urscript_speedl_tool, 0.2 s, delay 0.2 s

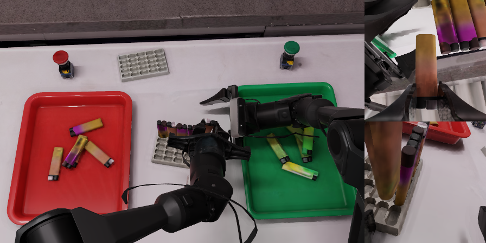R 56 838 391, -88 46 6, -5 -24 97, 100. L 53 745 342, 5 56 83, -98 -14 15, 21. Camera 871, 0 90 43, 100 0 0

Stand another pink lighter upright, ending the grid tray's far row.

speedl(in_tool([0.000, 0.000, 0.000, 0.00, 0.00, 0.00]), a=5) # right
rq_move(0) # right
speedl(in_tool([0.021, -0.004, 0.021, 0.00, 0.00, 0.00]), a=5) # left
rq_move(227) # left
